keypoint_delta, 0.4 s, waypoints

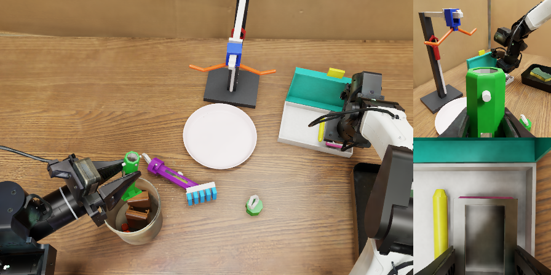R 339 829 434, 10 94 33, 97 -1 -24, 45. L -120 592 241, 83 4 56, 56 3 -83, 24. Camera 867, 1 89 46, 100 -1 0

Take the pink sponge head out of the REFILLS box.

R499438494525505468438505506 L500500500487500519513501480
